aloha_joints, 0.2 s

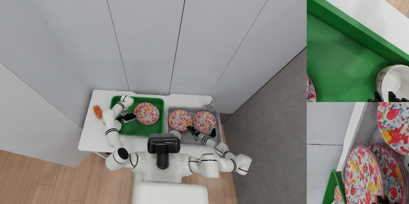R joints 4 73 -144 -78 13 -26 123, 339 -225 94, 64 57 -51, -38 -33 -86, 2. L joints -63 -80 147 47 96 83 -52, 360 340 112, -15 23 -96, -47 84 27, 19. Camera -120 48 1435, 46 3 -89, 6 -100 0
[-1.107, -1.403, 2.561, 0.815, 1.680, 1.441, -0.915, 0.32, 0.066, 1.273, -2.516, -1.365, 0.219, -0.451, 2.146, 0.03]

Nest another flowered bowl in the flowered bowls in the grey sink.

[-1.104, -1.420, 2.572, 0.792, 1.693, 1.436, -0.911, 0.30, 0.066, 1.273, -2.516, -1.365, 0.219, -0.451, 2.146, 0.00]
